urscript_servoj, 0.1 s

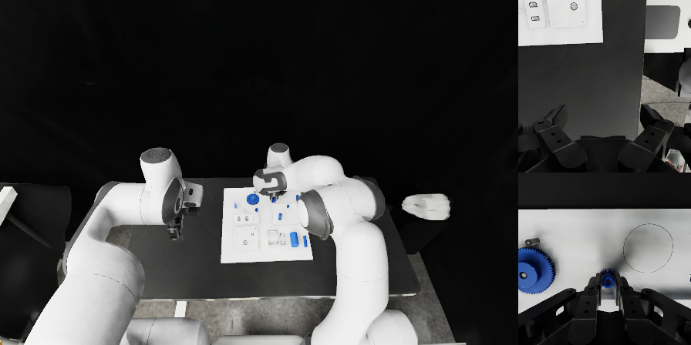R joints 9 39 5 -102 -5 140 -29, 636 -88 39, 0 0 -100, 3 -100 0, 14. L joints 0 -40 -1 -153 0 112 45, 331 247 307, -2 1 -100, -100 1 2, 85. Camera -111 21 1093, 65 -3 -76, -2 -100 2
servoj([0.1641, 0.6739, 0.0869, -1.7760, -0.0871, 2.4422, -0.5109]) # right
rq_move(212) # right
servoj([-0.0038, -0.6967, -0.0152, -2.6624, 0.0008, 1.9535, 0.7840]) # left
rq_move(0) # left

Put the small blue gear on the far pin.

servoj([0.1618, 0.6424, 0.0896, -1.7838, -0.0866, 2.4157, -0.5139]) # right
rq_move(254) # right
